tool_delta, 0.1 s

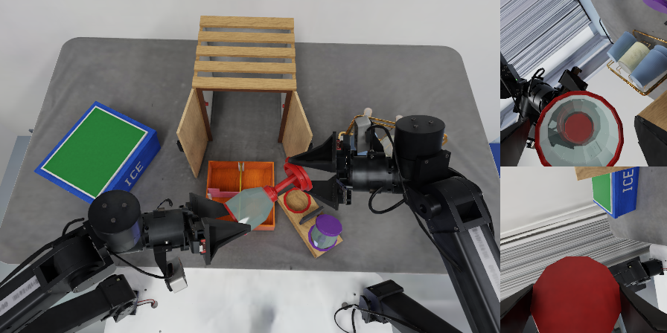R 85 495 203, -95 30 13, 25 93 -28, 66. L -21 512 131, 95 24 19, -30 78 55, 84. Camera 855, 1 92 40, 100 -1 0

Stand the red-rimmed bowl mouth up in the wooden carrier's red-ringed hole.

R500500500500500500474 L495497504501498501501
